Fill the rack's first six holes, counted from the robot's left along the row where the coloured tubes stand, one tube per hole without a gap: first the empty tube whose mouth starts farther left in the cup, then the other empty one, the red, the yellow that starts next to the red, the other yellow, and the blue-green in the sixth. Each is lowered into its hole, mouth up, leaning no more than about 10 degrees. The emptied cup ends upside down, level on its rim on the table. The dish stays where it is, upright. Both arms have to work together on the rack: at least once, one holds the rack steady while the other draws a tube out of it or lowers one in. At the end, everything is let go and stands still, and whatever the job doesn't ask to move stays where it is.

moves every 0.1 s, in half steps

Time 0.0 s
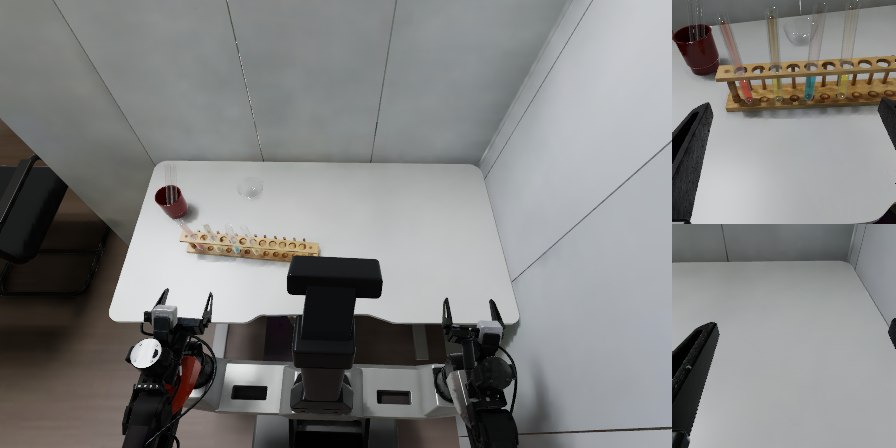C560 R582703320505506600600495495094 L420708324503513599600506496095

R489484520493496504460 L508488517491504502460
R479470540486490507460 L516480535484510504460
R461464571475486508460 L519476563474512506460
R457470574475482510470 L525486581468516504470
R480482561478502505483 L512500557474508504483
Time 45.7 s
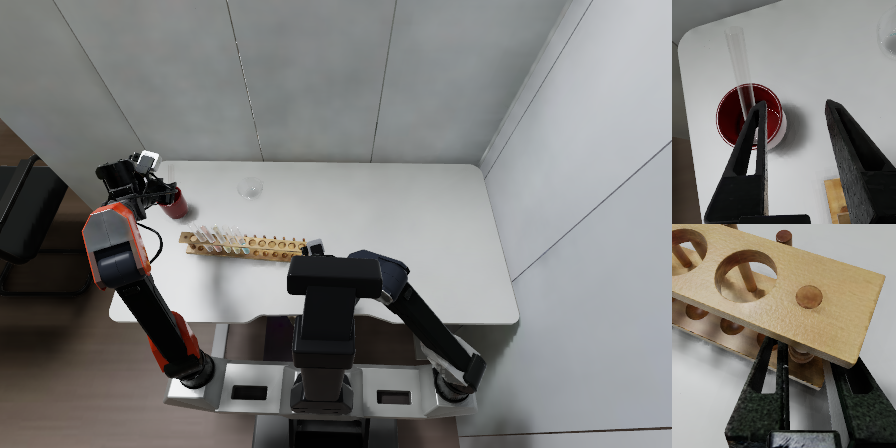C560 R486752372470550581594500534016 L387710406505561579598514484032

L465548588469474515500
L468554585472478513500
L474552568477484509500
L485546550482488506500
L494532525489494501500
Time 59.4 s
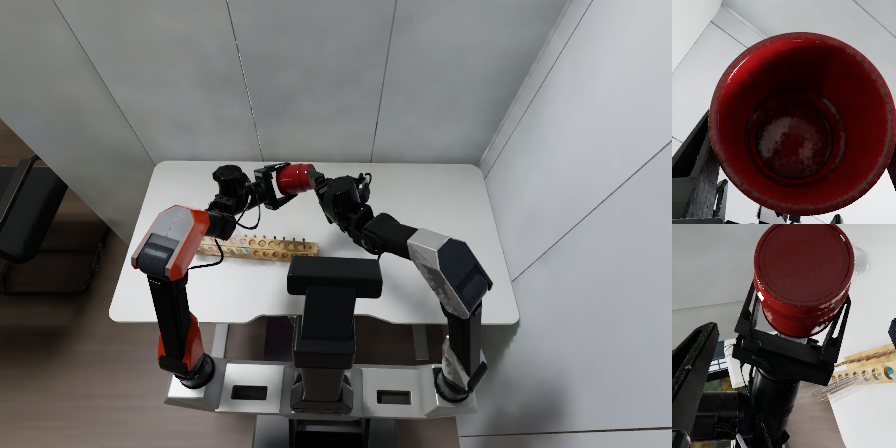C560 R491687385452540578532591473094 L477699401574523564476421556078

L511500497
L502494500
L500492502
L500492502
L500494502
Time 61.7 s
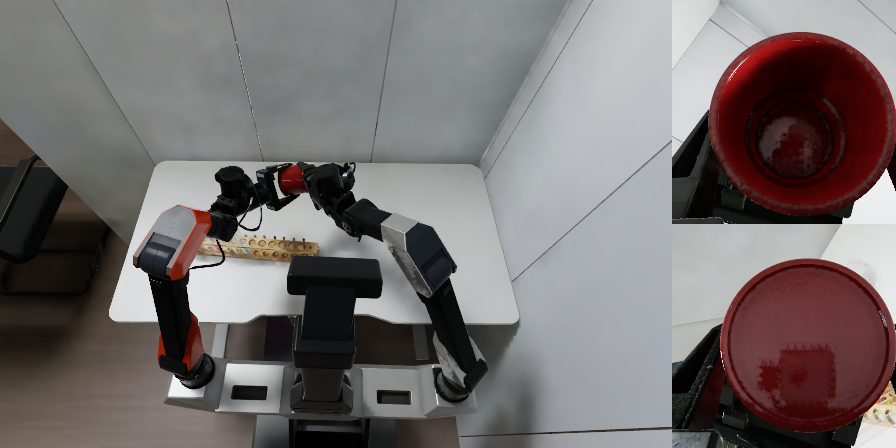C560 R483696401452540578531591472077 L477698401574522564476421556078

R499498498500498500488
R500500498500500498488
R500502498500500498488
L500500500498500500517
L500500500498500500517
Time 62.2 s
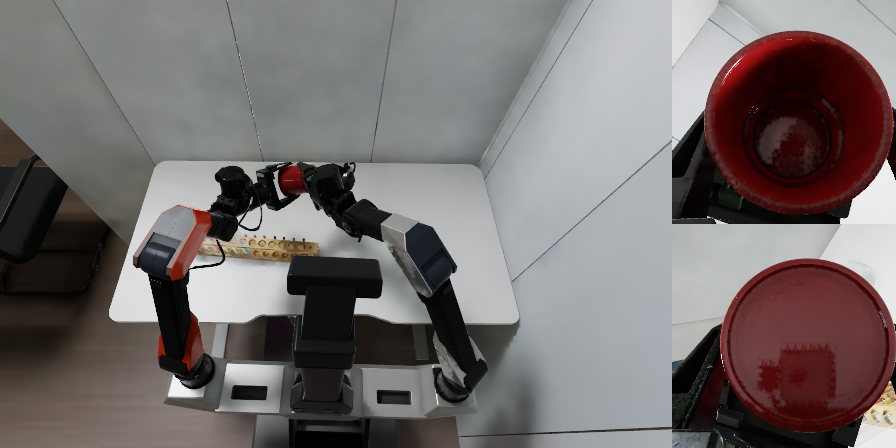C560 R483697401452541578532590472077 L478698401574522564475421556087

L500502500500500500512
R498496501 L500506500
R500494502 L500506500
L500506500
hold
L481496485
L465490468
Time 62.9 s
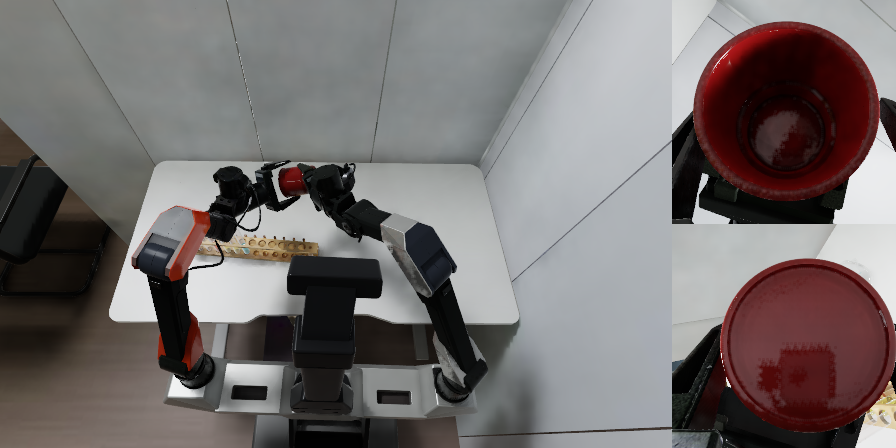C560 R483697401452542577532590472077 L476698399574521563475421556094

R518492494500498498490 L447484458
R536482489503496497490 L442478452503500503500
R552480491509490490490 L436478451510502519500
R559488494513486483490 L431478454514504533500
R557522504518474470490 L434474452517508548500
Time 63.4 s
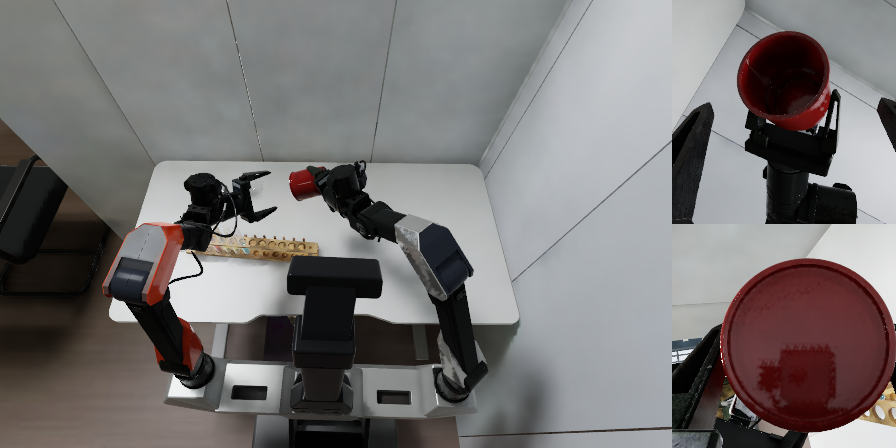C560 R491696398448542574546587483077 L462696388573531561494414551094

R551550509523462456490 L433474454523510557500
R556568514525462451490 L437466457526510558500
R554570516525462451490 L437468457524508560500
R552568515525460451490 L437476455524510560500
R552566515524460453490 L437478455524512560500
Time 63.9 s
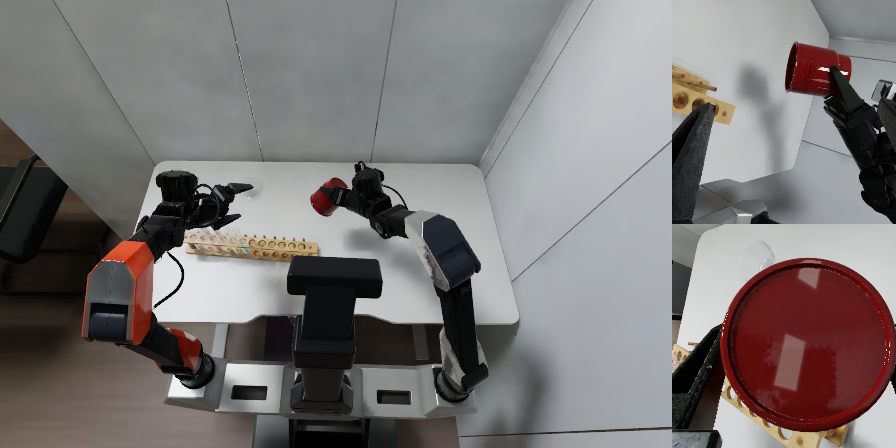C560 R503713400441551563578556527077 L447693377555555563548417529094

R548570514524460453490 L437488455524510560500
R544576515524462453490 L439494456524510560500
R528584511521468460490 L440502454524510560500
R514590510515472465490 L440508452524510560500
R502592507514474469490 L439516449522510561500
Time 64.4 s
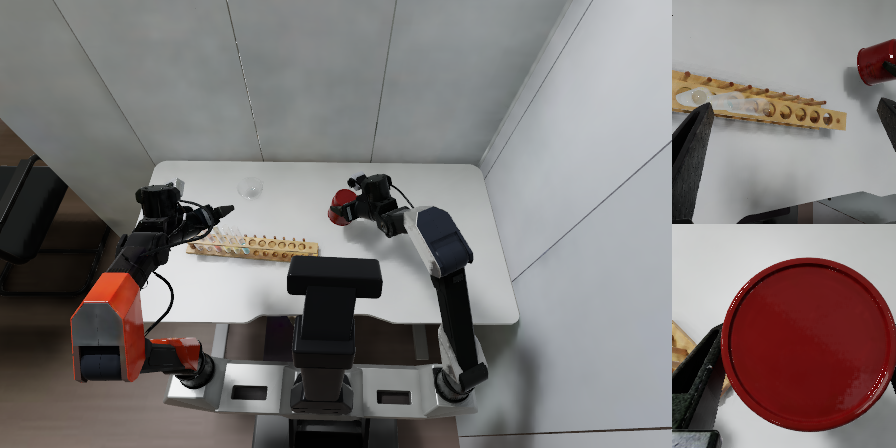C560 R509731403443560556577516562077 L431694367529564572589454505094

R498592508513476472490 L439516449522512561500
R497572505510482478490 L445514455521510555500
R497552503506486483490 L449512458521506549500
R497518505506492493490 L463510466516506535500
R495500505 L475506475509502523500
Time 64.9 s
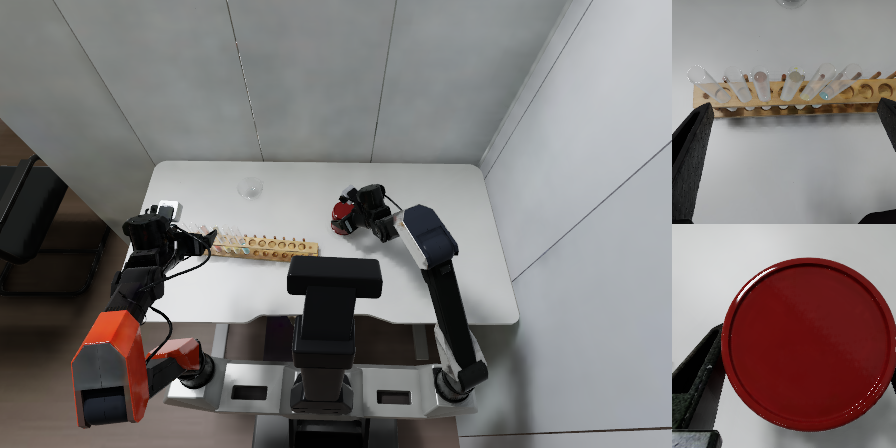C560 R510746403446566552570501572077 L419698359509559580600496492094

R497494503 L487504486503500511500
R498494501 L496502493
R498496501
R498496501
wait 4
R498504500
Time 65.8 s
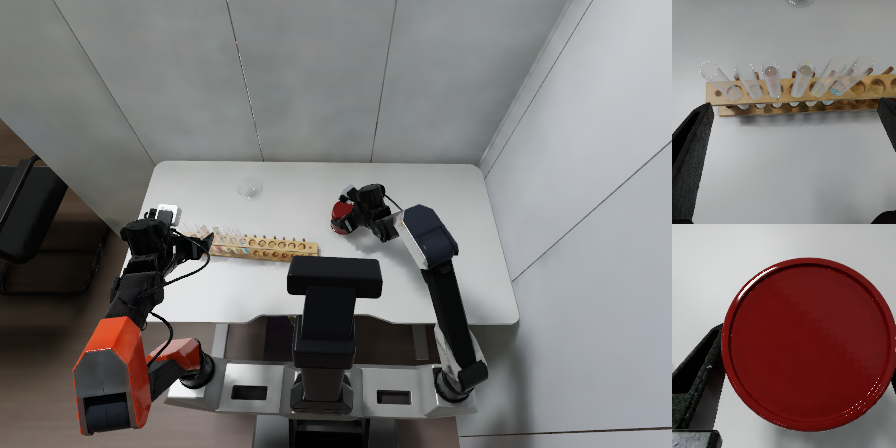C560 R509746404445565553570500572077 L418698357507559581600500492094

R498512500
R500520498
R501528496
R503528497
R503528497
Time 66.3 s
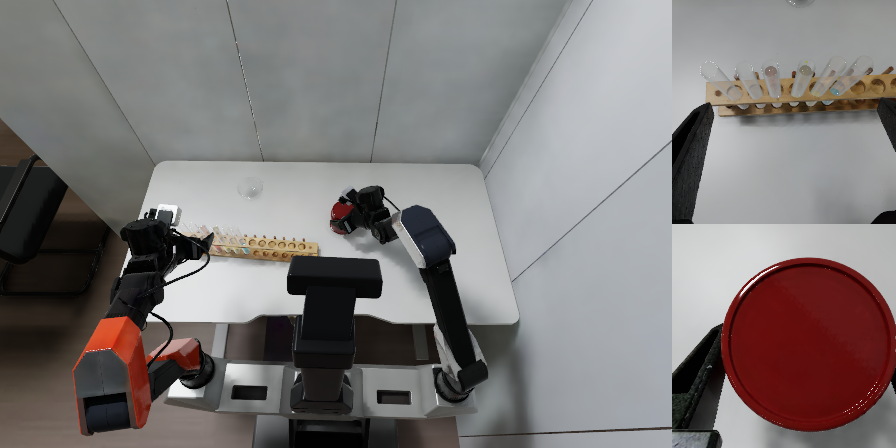C560 R509748404445564554570500572077 L418698357507559581600500492094

R503520497
R503512497
R503510497497500497519
R503510497497500497519
R501512494496500499513
